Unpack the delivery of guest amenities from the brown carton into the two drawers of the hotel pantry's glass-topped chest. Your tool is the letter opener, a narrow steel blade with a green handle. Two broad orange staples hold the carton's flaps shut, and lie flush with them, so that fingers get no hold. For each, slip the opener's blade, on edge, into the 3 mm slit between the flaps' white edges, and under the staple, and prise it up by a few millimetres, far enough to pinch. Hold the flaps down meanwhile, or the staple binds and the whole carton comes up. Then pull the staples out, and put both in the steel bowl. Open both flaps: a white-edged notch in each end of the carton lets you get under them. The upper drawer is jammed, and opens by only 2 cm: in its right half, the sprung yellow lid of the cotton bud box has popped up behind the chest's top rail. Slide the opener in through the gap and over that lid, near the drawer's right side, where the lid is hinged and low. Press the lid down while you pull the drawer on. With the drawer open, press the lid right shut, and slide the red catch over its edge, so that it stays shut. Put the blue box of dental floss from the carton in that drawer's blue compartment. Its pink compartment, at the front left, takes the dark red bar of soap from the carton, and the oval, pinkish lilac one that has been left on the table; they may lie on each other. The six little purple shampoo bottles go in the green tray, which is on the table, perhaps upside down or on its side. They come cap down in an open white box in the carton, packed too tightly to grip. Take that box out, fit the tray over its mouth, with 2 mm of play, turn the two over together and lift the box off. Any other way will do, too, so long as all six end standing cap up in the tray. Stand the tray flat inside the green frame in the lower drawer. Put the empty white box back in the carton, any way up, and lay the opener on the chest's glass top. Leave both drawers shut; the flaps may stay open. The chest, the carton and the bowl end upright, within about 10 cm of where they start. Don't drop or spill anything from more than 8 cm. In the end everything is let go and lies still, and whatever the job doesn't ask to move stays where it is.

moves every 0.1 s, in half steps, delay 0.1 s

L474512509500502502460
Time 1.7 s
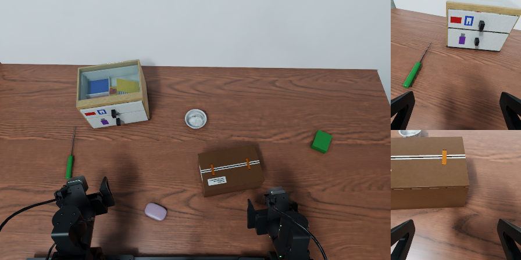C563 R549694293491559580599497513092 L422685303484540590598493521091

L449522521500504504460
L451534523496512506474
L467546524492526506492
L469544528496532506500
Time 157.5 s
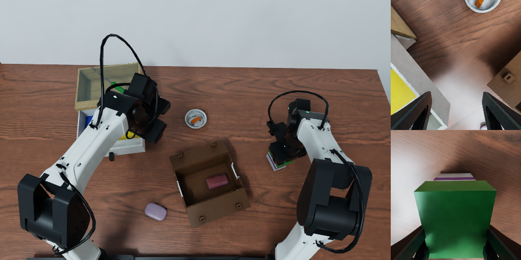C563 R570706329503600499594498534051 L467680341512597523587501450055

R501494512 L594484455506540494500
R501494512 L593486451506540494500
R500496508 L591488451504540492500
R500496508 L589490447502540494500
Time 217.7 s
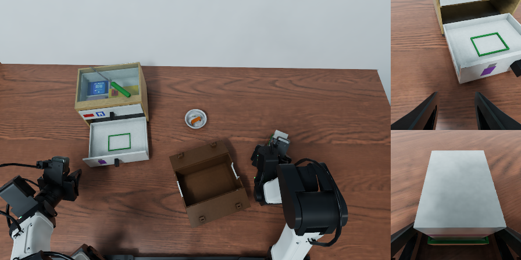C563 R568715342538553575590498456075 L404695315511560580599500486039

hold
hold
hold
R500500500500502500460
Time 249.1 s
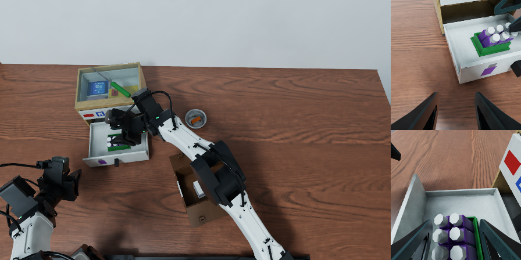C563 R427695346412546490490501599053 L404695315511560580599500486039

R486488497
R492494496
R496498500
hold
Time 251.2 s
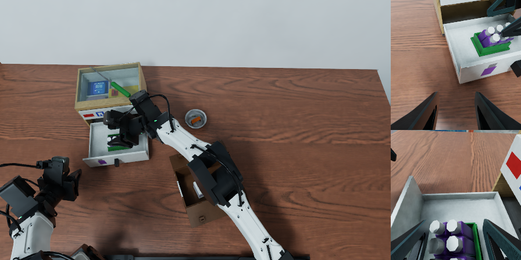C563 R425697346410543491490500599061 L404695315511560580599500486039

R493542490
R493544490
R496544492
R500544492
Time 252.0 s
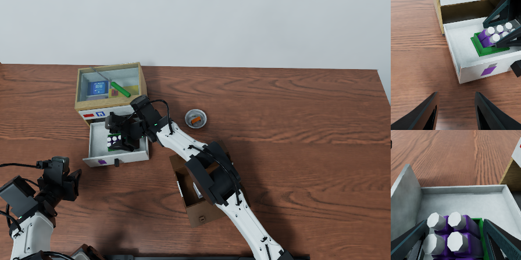C563 R424703345410543489488501599061 L404695315511560580599500486039

R495508512
R493500514
R491492517504498506500
R491490517504498506500
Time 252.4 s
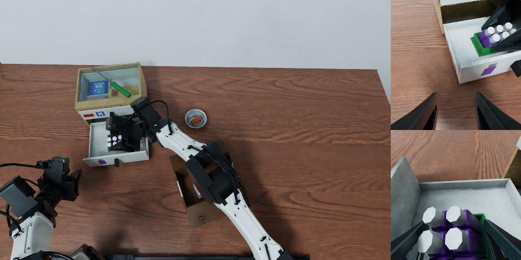C563 R424705345411544488488503599061 L404695315511560580599500486039

R493494514
R495494514
R495494516
R497492514504498504500
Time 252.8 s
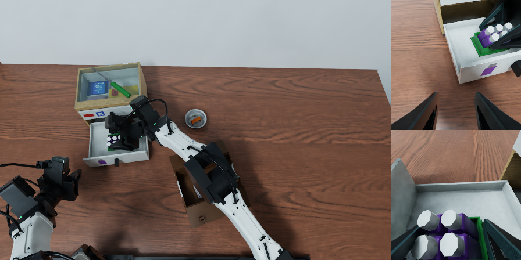C563 R423705347411544488488503599061 L404695315511560580599500486039

R499492512504498504500
R499492510504498504500
R499492512504498504500
R499492510504498504500
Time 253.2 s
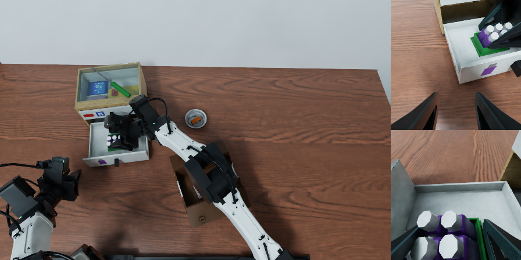C563 R423705347411544488488503599061 L404695315511560580599500486039

R500496508
R502496504
hold
hold
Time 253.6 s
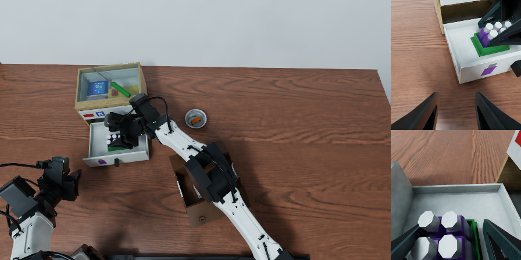C563 R423705348410543488488501599061 L404695315511560580599500486039

hold
hold
R498500500500500502495
R498500500500500502495
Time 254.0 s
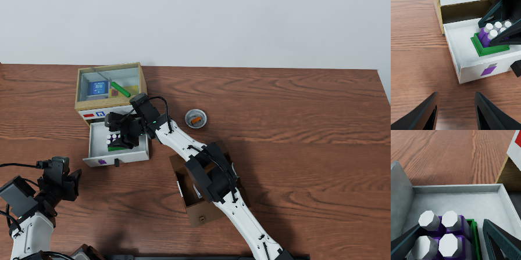C563 R423705348410543488487501599061 L404695315511560580599500486039

R500500500500500500495
R500502500500500500495
R500502500500500500495
R500502500500500500495
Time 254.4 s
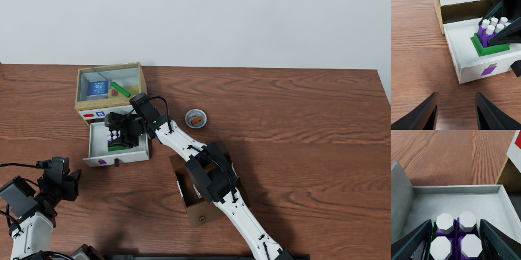C563 R423704348410542488487501599053 L404695315511560580599500486039

R500500500500500500495
R500502500500500500495
R500502500500500500495
R500502500500500500495
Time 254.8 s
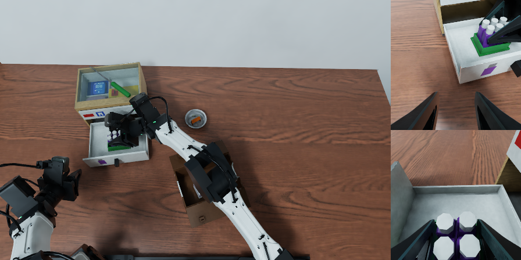C563 R423704348410542488487501599046 L404695315511560580599500486039

hold
hold
hold
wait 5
R500500500500500500519 L500500500500500500510
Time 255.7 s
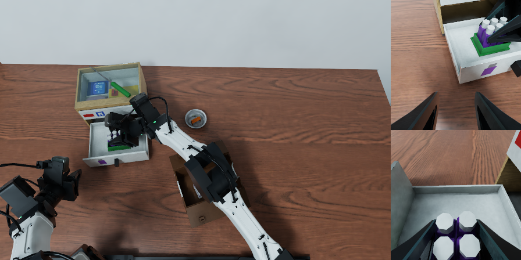C563 R423705348410542488487501599043 L404695315511560580599500486039

R500500500500500500519 L500500500500500500510
R500500500500500500510 L500500500500500500505
hold
hold
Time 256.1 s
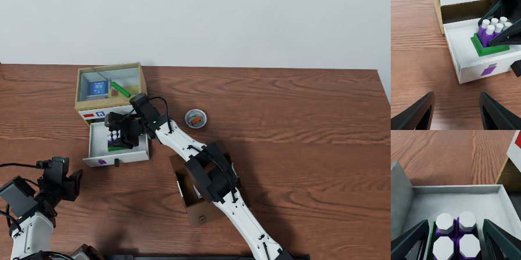C563 R423705348410542488487501599061 L404695315511560580599500486049

hold
R506490500
R512482501
R518472501
R524462501
R532446498
R538422498
R546396499506500504500
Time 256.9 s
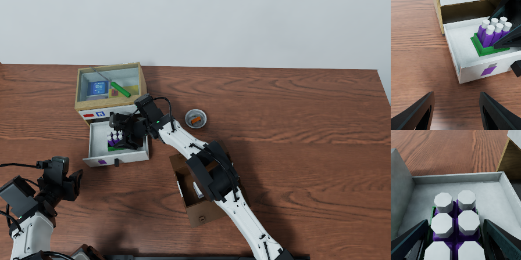C563 R427708348411544487488505599061 L404695315511560580599500486049

R552384501508500506500
R566390496510504503500 L524504503502494500500
R576404492508508500500 L548506507504488500500
R571420488508510498500 L558510505504484498500
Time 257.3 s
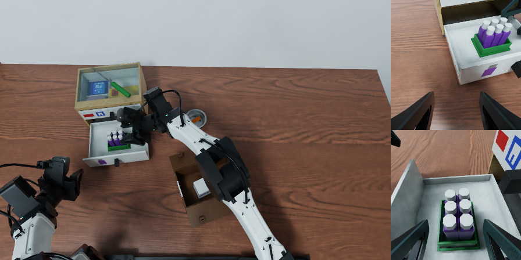C563 R436698349411545489490505599061 L406694316510558581599502486049

R571428488510514497500 L554516501502476494500
R577434488510518497500 L550520501500470492500
R579438488510520495500 L546520499500468492500
R583442487508524496500 L536518500500466494500
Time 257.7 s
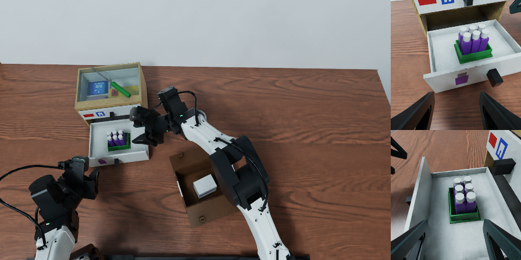C563 R448693346412547495497505600061 L419695317508555583599503489049

R585448485508528496500 L530516500502464496500
R585456481504530494500 L526516501502466496500
R587460481502532494500 L522516501504464498500
R583462481502532494500 L516516501504466498500
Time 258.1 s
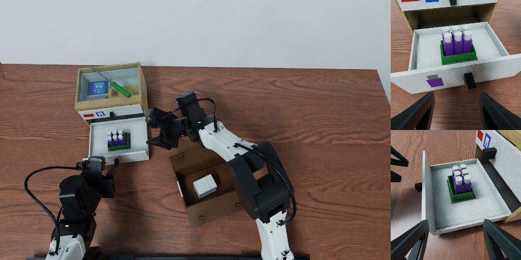C563 R462689344413549507509502600061 L429697318503553585600501496049

R575464484502528494500 L510518499502466498500
R563468487502524496500 L502518498500470500500
R540472492504518498500 L496520502504474500500
R524476495502512498500 L494524506506478502500
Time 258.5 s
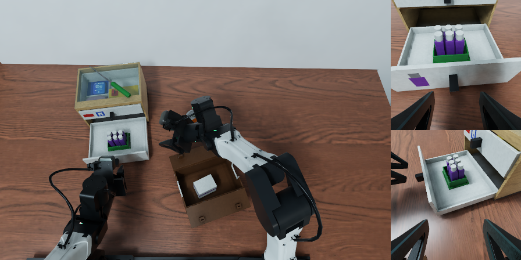C563 R472687341416551517520502598061 L434699320496552586600500505049

R512478495502508498500 L492528500500482502500
R510478495502506500500 L490530497498486502500
R510476495502506500500 L488520501502488502500
R510476493502506500500 L490522499500492502500
